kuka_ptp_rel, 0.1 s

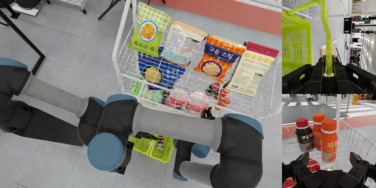R joints -264 -8 112 -239 -32 -40, 389 -704 717, 88 -29 -38, -31 -95 0, 85. L joints -267 43 32 -234 -90 -90, 172 -420 395, 5 -93 -36, 1 -36 93, 12. Camera 24 -364 1710, 31 11 -94, 32 -95 0

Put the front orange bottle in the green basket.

R: PTP_REL {A1 1.11, A2 0.15, A3 -1.32, A4 0.01, A5 -0.81, A6 1.39}
R: GRIP(85.0)
L: PTP_REL {A1 -0.18, A2 0.22, A3 -0.25, A4 -0.81, A5 0.47, A6 -0.26}
L: GRIP(0.0)
